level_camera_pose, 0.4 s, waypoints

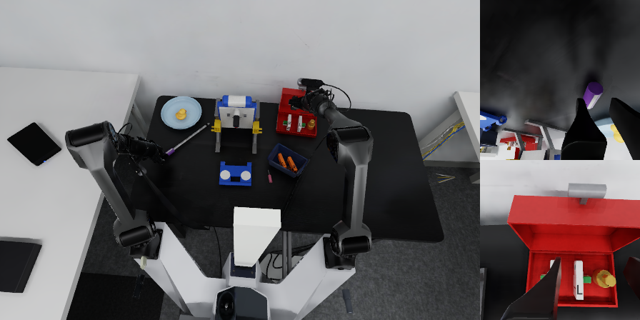R 283 862 713, 9 80 59, 99 -1 -13, 70. L -301 944 523, 37 86 35, -69 0 72, 33. Camera 988, 2 89 46, 100 -2 0
R571715428509580559599499487070 L425736381537586535431500572033

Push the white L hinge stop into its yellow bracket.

R570724415507588546599499488076 L425736381537586535431500572034
